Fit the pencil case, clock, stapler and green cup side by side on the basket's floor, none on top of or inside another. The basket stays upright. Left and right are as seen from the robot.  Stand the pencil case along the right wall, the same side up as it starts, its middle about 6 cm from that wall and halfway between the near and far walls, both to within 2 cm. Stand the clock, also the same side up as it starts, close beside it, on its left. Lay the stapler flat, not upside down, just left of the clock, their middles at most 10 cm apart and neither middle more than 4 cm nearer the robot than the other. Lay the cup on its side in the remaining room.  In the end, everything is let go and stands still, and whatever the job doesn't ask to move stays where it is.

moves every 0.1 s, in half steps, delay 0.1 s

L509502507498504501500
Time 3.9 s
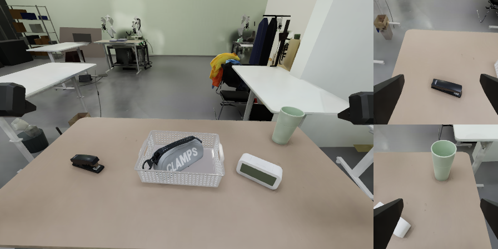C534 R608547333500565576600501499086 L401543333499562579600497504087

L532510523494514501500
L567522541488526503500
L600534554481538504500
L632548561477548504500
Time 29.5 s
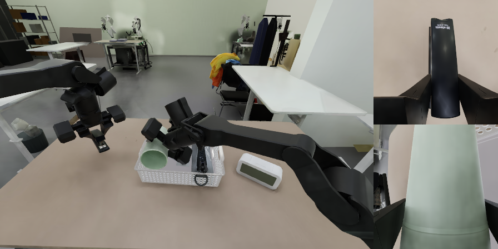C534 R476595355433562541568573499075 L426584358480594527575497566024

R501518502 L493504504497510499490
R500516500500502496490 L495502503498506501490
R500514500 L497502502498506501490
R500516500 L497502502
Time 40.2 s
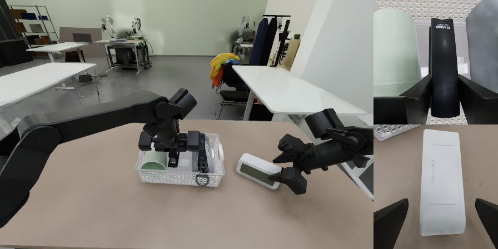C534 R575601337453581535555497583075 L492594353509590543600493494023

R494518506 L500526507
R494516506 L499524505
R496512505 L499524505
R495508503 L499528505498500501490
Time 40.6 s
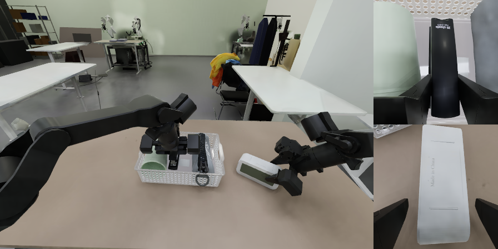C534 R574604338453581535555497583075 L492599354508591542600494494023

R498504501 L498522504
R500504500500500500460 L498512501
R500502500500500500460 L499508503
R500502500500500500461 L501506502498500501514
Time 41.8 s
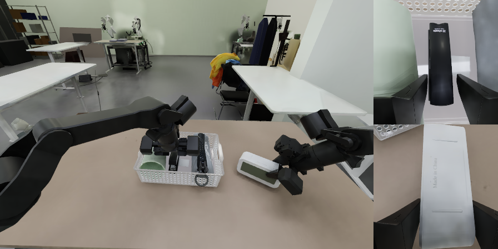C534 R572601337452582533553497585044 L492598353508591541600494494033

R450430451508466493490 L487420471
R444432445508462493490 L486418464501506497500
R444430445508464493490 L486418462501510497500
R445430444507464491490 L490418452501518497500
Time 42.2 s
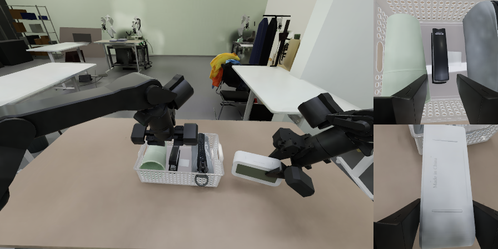C534 R562588327450583524532491595044 L489582348510590542599493491033

R445430444507464491490 L492420444500524500500
R447432448508464493490 L496420439502528499540
R449434449506466494490 L495424438502530499540
R463450462505474497490 L496446451502524499530
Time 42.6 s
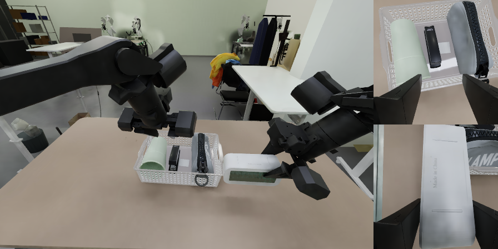C534 R551574316449585515506487599044 L488565337518590540596492475057

R477466474505484497490 L496464465500516500508
R489486490502494499490 L497486483500508500500
R495492496 L499496494
hold
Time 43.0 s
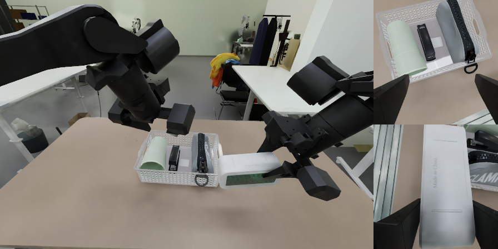C534 R546569312450586511496485599044 L488558331523589539593491465075

hold
hold
L505502497500504500500
L516502495502512499500
L533502489502526499500
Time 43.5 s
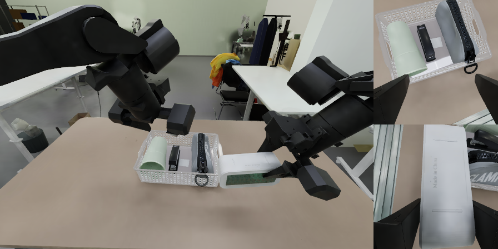C534 R546569312450586511496485599044 L488558331523589539593492464075

L550500482505538497500
L563498476510548497500
L570500472511556496500
L576498468513562495500
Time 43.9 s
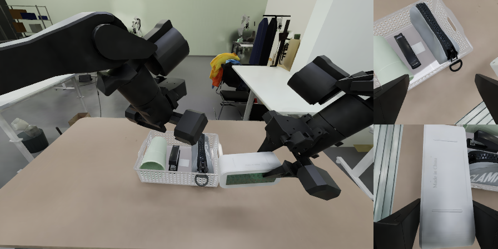C534 R546569312450586511496485599044 L499559328535587534579492439075

L581496463517566494500
L577494461521564492500
L574492456522562489500
L568492457522558489500
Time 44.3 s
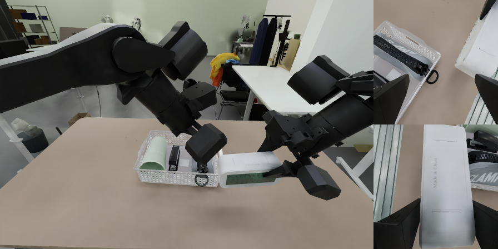C534 R546568312449586511496485599044 L514558321553581524544497410075

L558492461520552490500
L547492465518542491500
L533492473515532493500
L519498484508520498500
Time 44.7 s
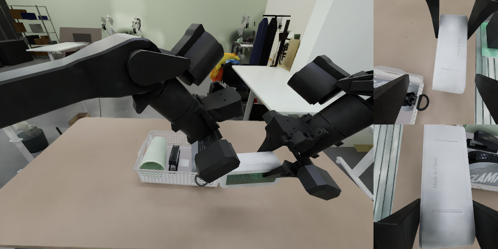C534 R546568312449586511496485599044 L525556313565575514512508401075

L508500493502508499500
hold
hold
hold
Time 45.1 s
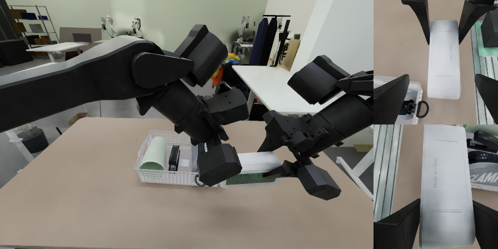C534 R546568312449586511496485599044 L527556312567574511506509401075

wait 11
L503502501
L504504500
L507512500
L510518501500502500500
L508516502
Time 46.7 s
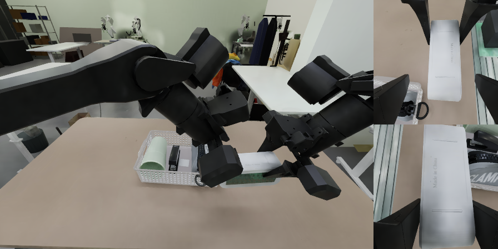C534 R546568312449586511496485599044 L528558312567574511506509401075

L508512502
L507512503500502500500
L507514500
L504512500
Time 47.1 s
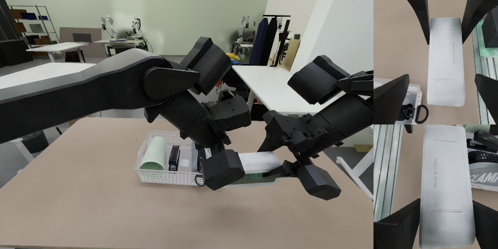C534 R546568312449586511496485599044 L529560313567574511506509401075

L504512500
L505510501
L505508501500502500500
L504510500
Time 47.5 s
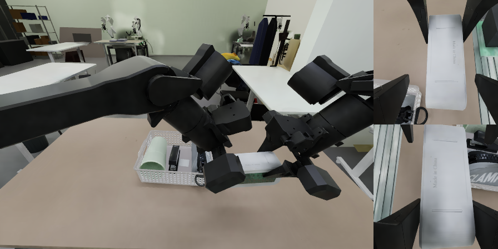C534 R546568312449586511496485599044 L530562313567574510505509401075

L504508500
L504508500
L503506501
L504508500
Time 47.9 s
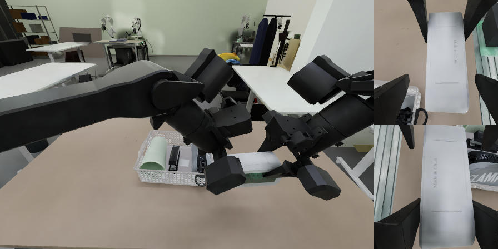C534 R546568312449586511496485599044 L531564313567574510505509401075

L504508500502502499500
L504510500
L504510500
L502506499
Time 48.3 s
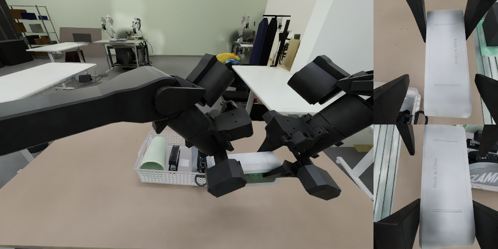C534 R546568312449586511496485599044 L532565313567573510504510401075

L502506499
L504506500
L504502500500502500460
L502502499501502502460
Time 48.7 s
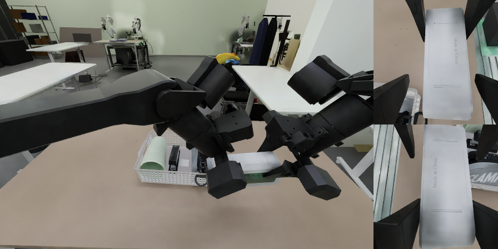C534 R546568312449586511496485599044 L532566313567573510504510401068

L500502500501500502461
L498500501500500500479
L498500501500500500480
L500502500500500500480
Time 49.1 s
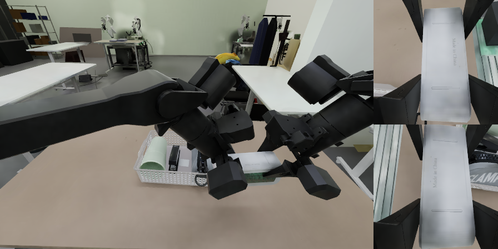C534 R546568312449585512497485599044 L533567313567574509503509400043

L500502500500500500480
R501500502500500500540
R500500500502498499540
R506494499500500500537
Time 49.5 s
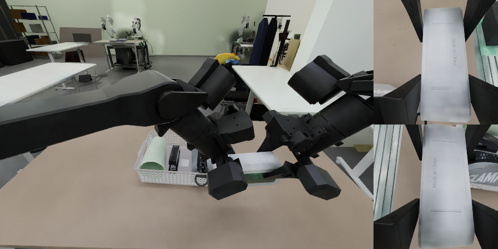C534 R546568312449585511496485599060 L532567313567574509503509400043

R512488497500500500515
R533470497
R549456492
R563446488501500497500
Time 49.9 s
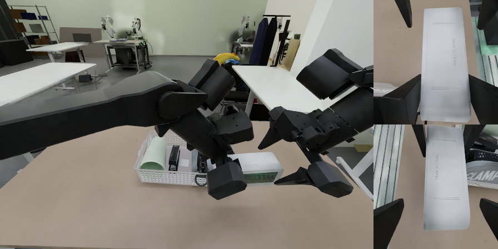C534 R550564311449585512496484599085 L532567313567574509503509400043

R566444486
R552458485
R535472488501500497500
R516486495
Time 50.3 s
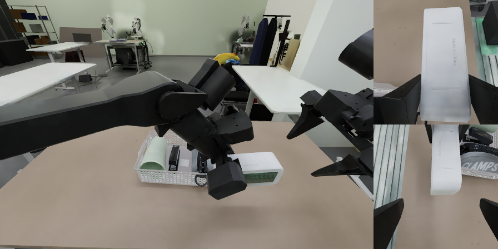C534 R562555308450586512496484599085 L532567313567574509503509400043

R507494500
hold
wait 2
L498500504498496501490
L493504511495488503490
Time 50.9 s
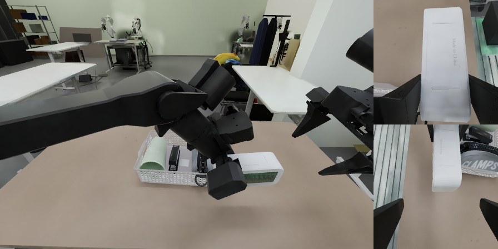C534 R563553308451586512496484599085 L532567313567574509503509400043

L486504523493478504490
L478508534489466504490
L470512544485456507490
L461514551483446506490
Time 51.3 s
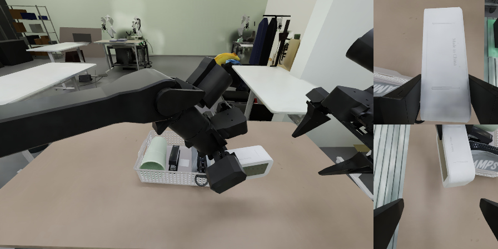C534 R563553308451586512496484599085 L529568318562576517520504402043

L454512556483440506490
L450514560483436503490
L447508560485432502490
L442508558486430499490
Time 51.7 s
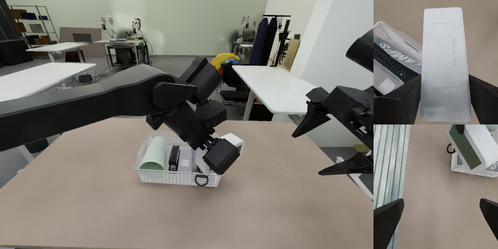C534 R563553308451586512496484599085 L520570329549581532559496419043

L438508556489430497490
L439506553492432495490
L440500548495436496490
L446498542497442495490
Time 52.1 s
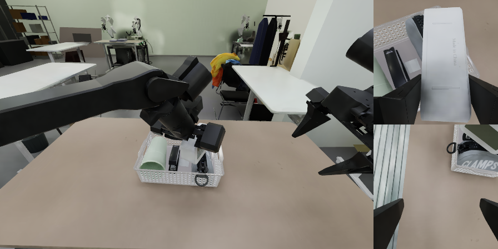C534 R563553308451586512496484599085 L507571340531583547589491456043

L452498533499450494490
L460500526501460495490
L470500520500470496490
L481500511501482497490
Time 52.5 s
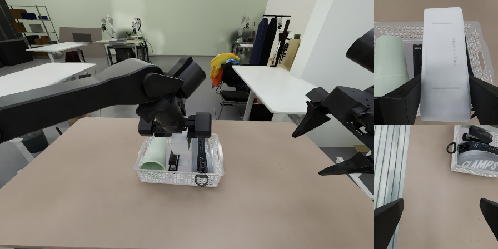C534 R563553308451586512496484599085 L498571346517582555598488487043

L493498504502492499490
hold
hold
hold
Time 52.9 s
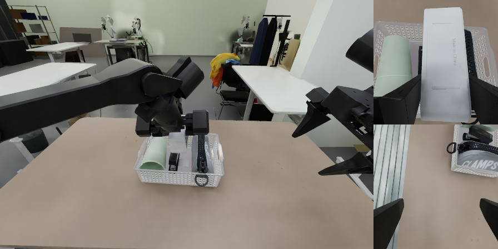C534 R563553308451586512496484599085 L497571347515581556599488492043

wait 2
L502512503498500501490
L504518507
L507526508498498501490
L509528507
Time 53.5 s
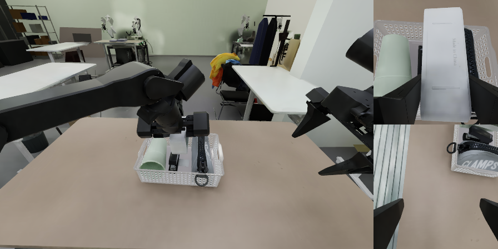C534 R563553308451586512496484599085 L497573348514582556599488493043

L510528508497500502490
L510528508
L509522507
L507526508498498501490
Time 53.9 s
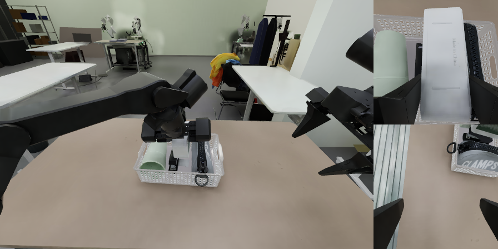C534 R563553308451586512496484599085 L499578349513583555599489493043

L507526508
L510528508
L510528508
L509528507
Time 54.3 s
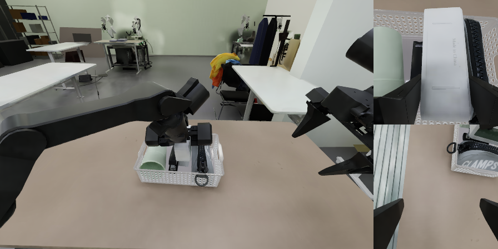C534 R563553308451586512496484599085 L500584350512583554599489494043

L505518504
L505518504498498501490
L506524506
L506530506
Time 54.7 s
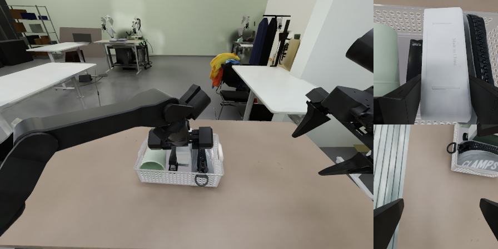C534 R563553308451586512496484599085 L501588351512583554599490494043

L505524504
L503524505
L504526507
L503520505
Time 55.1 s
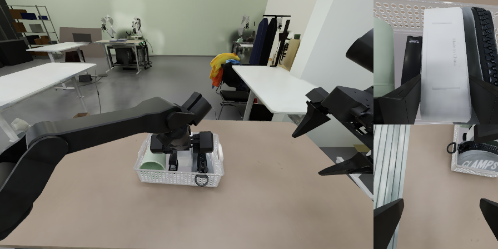C534 R563553308451586512496484599085 L502593352511583554599490495043

L500520504498500501490
L502526503
L502524503
L504516502
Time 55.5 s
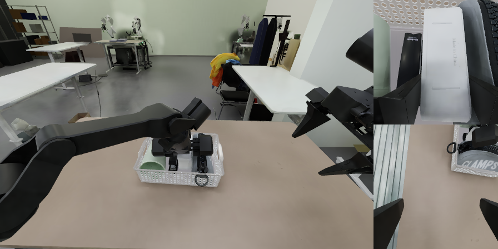C534 R563553308451586512496484599085 L502597353511584554599490495043

L501506502497500499514
L501502502497500499513
L500500500500500500512
hold
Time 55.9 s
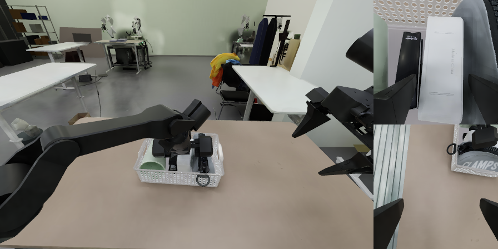C534 R563553308451586512496484599085 L502598354511584553599490495056

L497496495
L496486493
L495462487
L492442479
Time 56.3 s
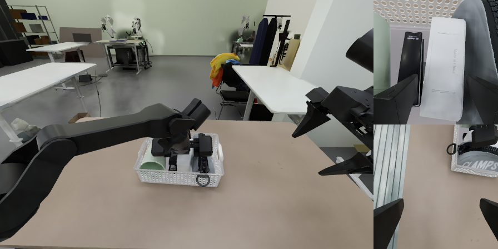C534 R563553308451586512496484599085 L502596353511584553599490495056

L489424469
L487414463504500500500
L486416457504500500531
L487422454504498500531
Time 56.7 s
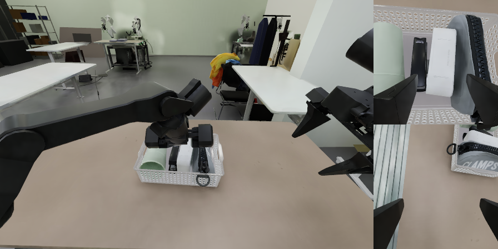C534 R563553308451586512496484599085 L500581347511583554599490495062

L489444462502498499519
L492464475
L497486488
L500496496
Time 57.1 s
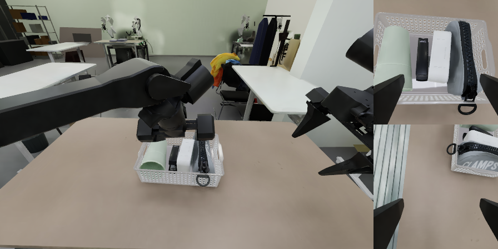C534 R563553308451586512496484599085 L498570341511582556599490495086

hold
hold
hold
hold
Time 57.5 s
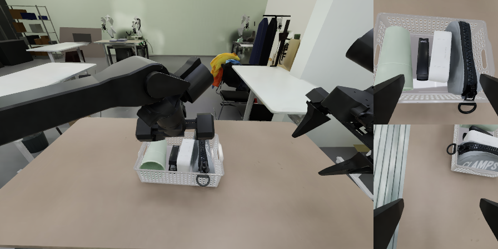C534 R563553308451586512496484599085 L498570341511582556599490495086

hold
hold
hold
hold
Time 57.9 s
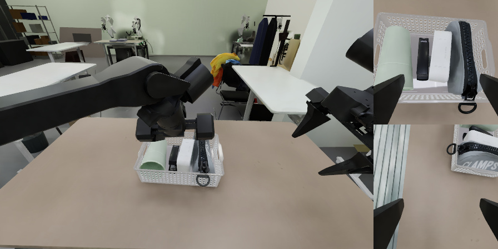C534 R563553308451586512496484599085 L498570341511582556599490495086

hold
hold
hold
hold
